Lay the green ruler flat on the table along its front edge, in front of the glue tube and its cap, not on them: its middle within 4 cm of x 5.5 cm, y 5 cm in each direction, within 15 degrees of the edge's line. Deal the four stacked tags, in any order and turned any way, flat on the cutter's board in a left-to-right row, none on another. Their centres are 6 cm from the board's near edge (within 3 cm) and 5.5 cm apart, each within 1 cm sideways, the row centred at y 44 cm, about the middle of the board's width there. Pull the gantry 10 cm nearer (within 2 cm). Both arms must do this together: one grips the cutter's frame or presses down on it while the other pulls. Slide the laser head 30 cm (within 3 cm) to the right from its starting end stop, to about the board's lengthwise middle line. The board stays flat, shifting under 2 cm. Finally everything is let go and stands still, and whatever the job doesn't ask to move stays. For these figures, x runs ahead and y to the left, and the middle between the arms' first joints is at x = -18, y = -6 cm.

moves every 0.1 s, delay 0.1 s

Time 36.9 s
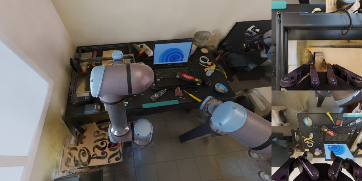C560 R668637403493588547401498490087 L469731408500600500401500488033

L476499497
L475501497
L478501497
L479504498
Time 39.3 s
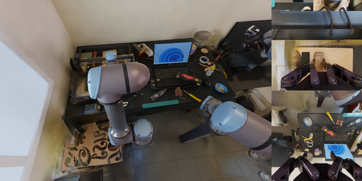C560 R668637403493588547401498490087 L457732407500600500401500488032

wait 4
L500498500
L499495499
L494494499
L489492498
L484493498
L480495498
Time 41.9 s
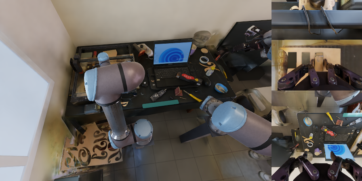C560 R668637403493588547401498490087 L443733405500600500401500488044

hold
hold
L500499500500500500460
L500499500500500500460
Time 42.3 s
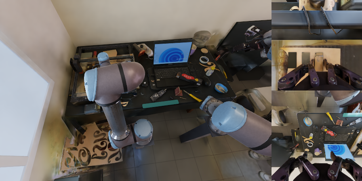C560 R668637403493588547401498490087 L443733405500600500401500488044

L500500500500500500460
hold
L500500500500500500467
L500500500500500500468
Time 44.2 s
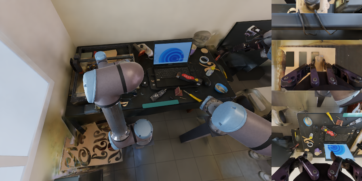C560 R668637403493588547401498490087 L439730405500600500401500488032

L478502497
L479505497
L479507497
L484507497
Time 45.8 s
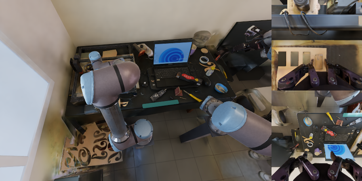C560 R668637403493588547401498490087 L430728404500600500401500488044

L500475500
L500481500
L500487500
L500493500
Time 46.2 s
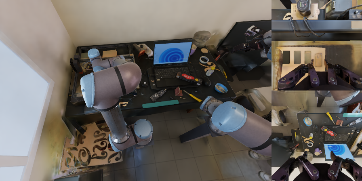C560 R668637403493588547401498490087 L430723404500600500401500488044

L500496500
hold
hold
hold
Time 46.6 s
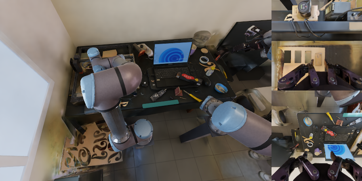C560 R668637403493588547401498490087 L430721404500600500401500488044

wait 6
L500502499
L500499500499501500500
L499492503499506500500
L497482507500514500500
L496469512500522500500
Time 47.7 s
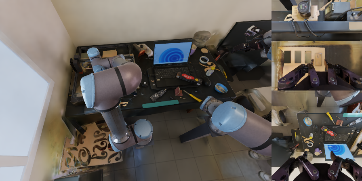C560 R668637403493588547401498490087 L430721404500600500401500490044

L495457516500530500500
L495445518500537500500
L495438519500541500500
L495434517500543500500
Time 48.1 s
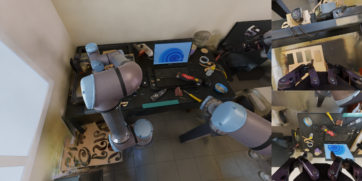C560 R668637403493588547401498490087 L429713407500600500401500512044

L496434515501543500500
L497438512501540500500
L498446509501534500500
L499458506501526500500
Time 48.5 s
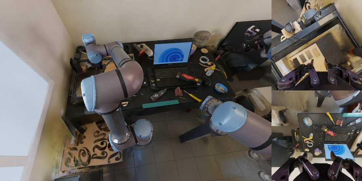C560 R668637403493588547401498490087 L428698411501600500411501546044

L500471504500517500500
L500482502500510500500
L501489502500505500500
L501493501
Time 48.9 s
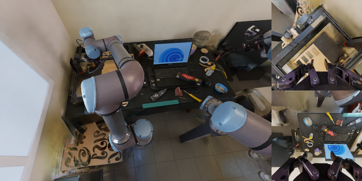C560 R668637403493588547401498490087 L427691412501600499420501560044

L501495501
L500496501
L500496501
L500497500
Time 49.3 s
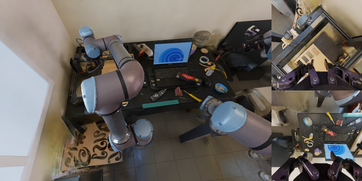C560 R668637403493588547401498490087 L427690412501600499421501561044

hold
hold
hold
hold
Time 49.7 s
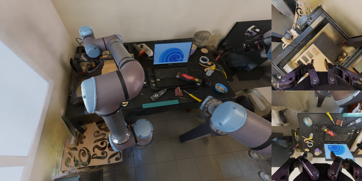C560 R668637403493588547401498490087 L427689412500600500421501562044

hold
L499501502500502500500
L498500509500507500500
L495498519500514500500
L492497531500523500500
L490496542500530500500
L489495550500537500500
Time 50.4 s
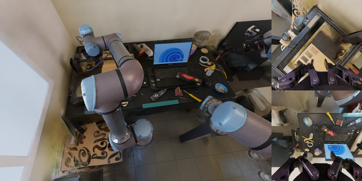C560 R668637403493588547401498490087 L426688416500600500428500569044

L488496555500541500500
L488497557500543500500
L489498556500543500500
L490500551500540500500
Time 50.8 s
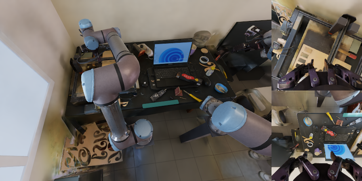C560 R668637403493588547401498490087 L424687429500600500454500589044

L492501543500534500500
L494501532500526500500
L496502521500517500500
L498502513500510500500
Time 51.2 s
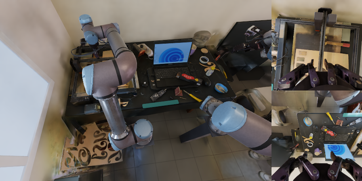C560 R668637403493588547401498490087 L422686439500600500481500598044

L499502507499505500500
L500502504
L500502502
hold
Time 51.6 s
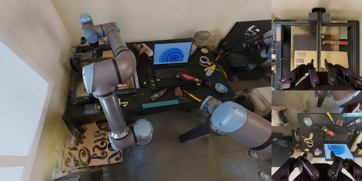C560 R668637403493588547401498490087 L421686442500600500488500599044

hold
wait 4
R499500502
R494501508500496500500
R486501518500492500500
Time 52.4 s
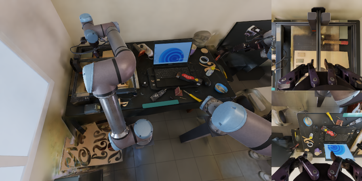C560 R668638403493588547401498490087 L421687442500600499488501599044

R476503530500487500500
R463505542501481500500
R447509553501476500500
R428514562501471500500
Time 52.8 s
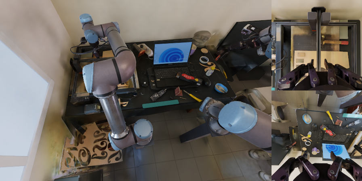C560 R663638409489588546402498480087 L421687442500600499488501599044

R407521568501467500500
R384529570501463500500
R404524553501471500500
R385532549501468500500
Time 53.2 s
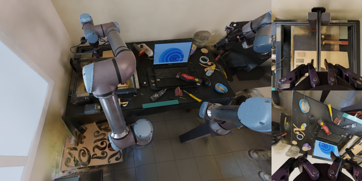C560 R643643425477588542411498455087 L421687442500600499488501599044

R364540541501466500500
R387534530501473500500
R362544521501469500500
R395534512501477500500
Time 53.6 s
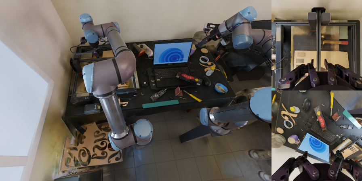C560 R615651436467588535425498434087 L421687442500600499488501599044

R368545502501472500500
R398535498501479500500
R368548485501473500500
R398538485501479500500
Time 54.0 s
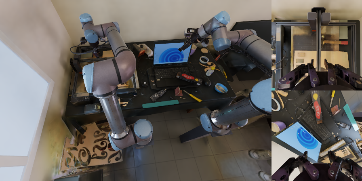C560 R586661438460587528441499419087 L421687442500600500488501599044

R368552469501474500500
R398541473500480500500
R372555453500475500500
R402543461500481500500
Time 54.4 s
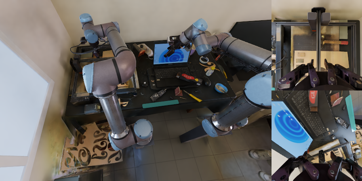C560 R558671432455587520458499409087 L421687442500600500488500599044

R380556440501476500500
R409543451501482500500
R391555430501477501500
R418542444500483501500
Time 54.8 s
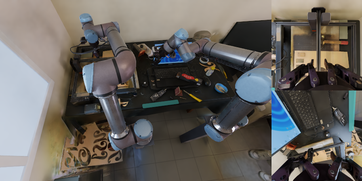C560 R532683421452587512475499403087 L421687442500600500488500599044

R405553424500479501500
R429540440500484500500
R420549424500482500500
R419553414500481500500
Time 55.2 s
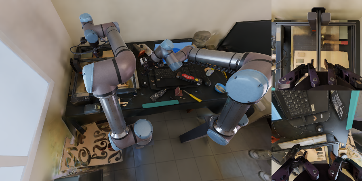C560 R511695405451587504490499400087 L421687442500600500488500599044

R435543429500485500500
R439544426501485501500
R449538433501487501500
R460531445501489501500
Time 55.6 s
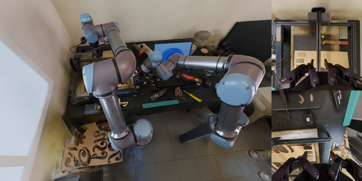C560 R494706387450587498504499400087 L421687442500600500488500599044

R473522461500492500500
R484513476500495500500
R491507488
R495503494
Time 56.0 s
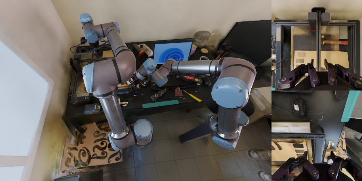C560 R487712376450587494511500401087 L421687442500600500488501599044

R497502497
R498501499
hold
hold
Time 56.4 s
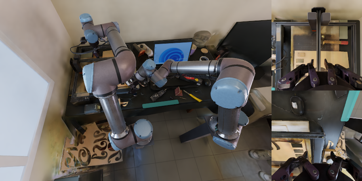C560 R486713375451587494512500401087 L421687442500600499488501599044

hold
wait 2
R498504499500500500488 L500504500
R496509498500500500488 L500508499
R493514498500500500477 L500513499
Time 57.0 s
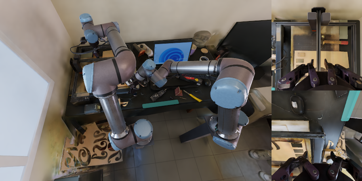C560 R486713375450587494512500401087 L421687442500600500488500599044

R491517497500500500477 L500517499
R491516498500500500488 L500516499
R491517498500500500487 L500518499
R490518498 L500518499
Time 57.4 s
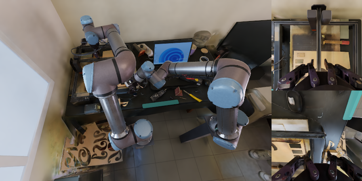C560 R484716375450587494513500401065 L421690442500600500488500599044

R491516499 L500516500
R492515499 L500517500
R493514499 L500518500
R495510499 L500516500
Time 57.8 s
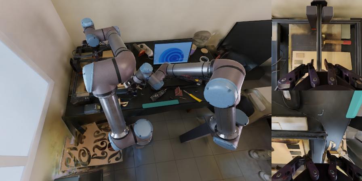C560 R482720374450586493513500401063 L421694442500600500488500599044

R497507499 L500514500
R498504500 L500510500
R499502500 L500506499
R500501500500501500460 L500504499500500500460
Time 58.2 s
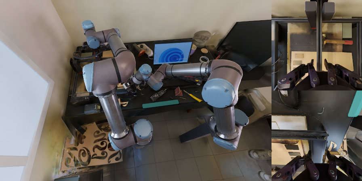C560 R480722374450586493513500401063 L421697442500600500488500599044

R500500500500501500460 L500502499500500500460
R500499500500500500460 L500501500500500500460
hold
R501500499500500499460 L500500500500500500466
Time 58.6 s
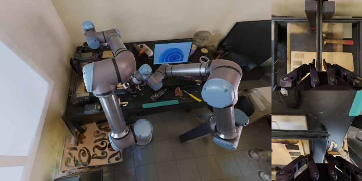C560 R480722374450586494512500401048 L421698442500600500488500599027

R501500499500500499460 L500500500500500500478
R501500499500500499460 L500500500500500500478
R501500499500500500460 L500500500500500500478
hold
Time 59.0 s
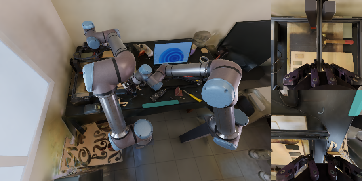C560 R480722374450587494512500401047 L421698441500600500488500599022

hold
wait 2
L501500496
L501500492
L502500486
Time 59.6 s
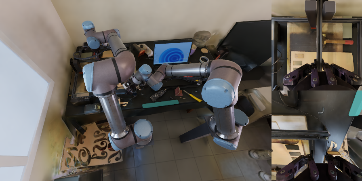C560 R480722374450587495512500401047 L421698441500600500488500599022

L503500481
L502500483
L503500481
L503500480
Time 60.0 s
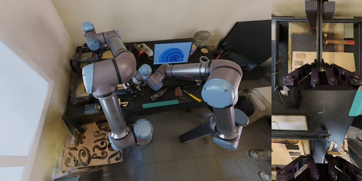C560 R480722374450587495512500401047 L422698438500600500488500599022

L503500483
L503500481
L503500479
L503500482
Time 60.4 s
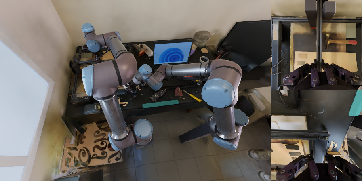C560 R480722374450587495512500401047 L422698434500600500488500599022

L503500480
L503500479
L503500482
L503500481
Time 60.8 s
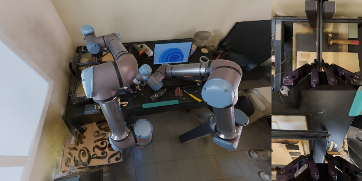C560 R480722374450587495512500401047 L423698430500600500488500599022

L503500479
L503500482
L503500481
L503500479
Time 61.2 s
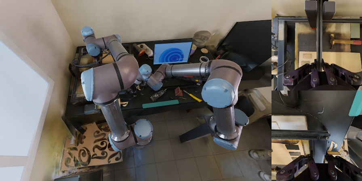C560 R480722374450587495512500401047 L423698425500600500488500599022

L503500482
L503500481
L503500481
L503500483
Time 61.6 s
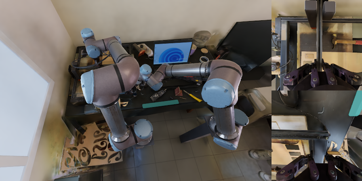C560 R480722374450587495512500401047 L424698421500600500488500599022

L502500485
L502500489
L501500493
L501500495
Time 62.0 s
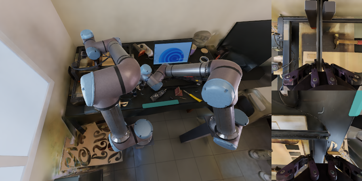C560 R480722374450587495512500401047 L424698418500600500488500599022

L501500497
L501499498500500500514
L501498498500500500511
L501497499500500500525
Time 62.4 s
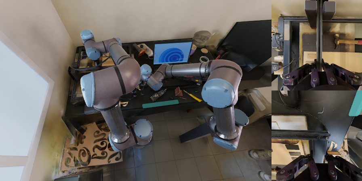C560 R480722374450587495512500401047 L424698417500600500488500599022

L501496499500500500525
L501496499500500500523
L500496500500500500512
L500493500500500500505
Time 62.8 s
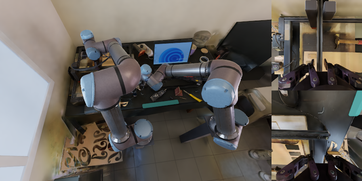C560 R480722374450586495512501401047 L424698417500600500488500599044

L500489501
L500486501
L500484501
L500483500
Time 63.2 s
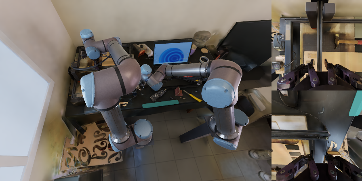C560 R480722374450586495512501401047 L424696417500600499488501599046

L500487500
L500487500
L500488500
L500488500
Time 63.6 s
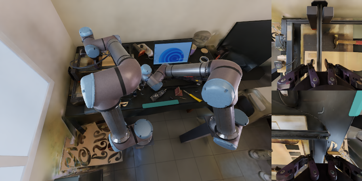C560 R480722374450586495512501401047 L424693417500600499488501599046

L500488500
L500490500
L500490501
L500491501
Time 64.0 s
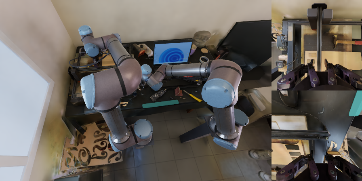C560 R480722374450586495512501401047 L424691417500600499488501599046

L500491501
L500491500
L500492500
L500492500
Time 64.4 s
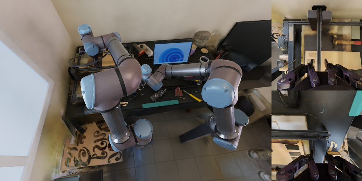C560 R480722374450586495512501401047 L424689417500600499488501599046

L500493500
L500494500
L500495500
L500495500
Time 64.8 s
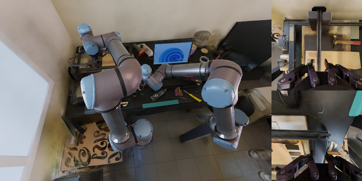C560 R480722374450586495512501401047 L424687417500600499488501599046

L500495500
L500494500
L500494500
L500495500
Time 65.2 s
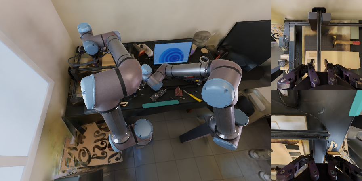C560 R480722374450586495512501401047 L424686417500600499488501599046

L500495500
L500495500
L500495501
L500496501
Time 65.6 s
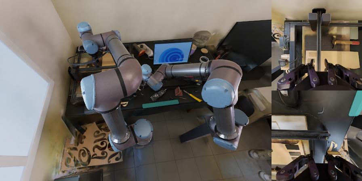C560 R480722374450586495512501401047 L424685417500600499488501599046

L500497501
hold
hold
hold
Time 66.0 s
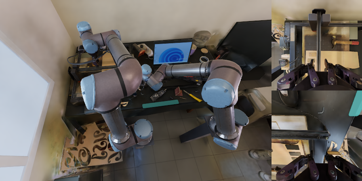C560 R480722374450586495512501401047 L424685417500600500488501599046

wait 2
L499500499500499500500
L495500499500495500500
L488500498500488500500
L479500497500480500500
L470500496500472500500
L462501495500464500500
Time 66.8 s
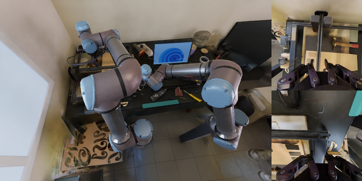C560 R480722374450586495512501401047 L422684416500600500479500598046

L454501493500458500500
L448501491500452500500
L443501488500448500500
L440502485500445500500
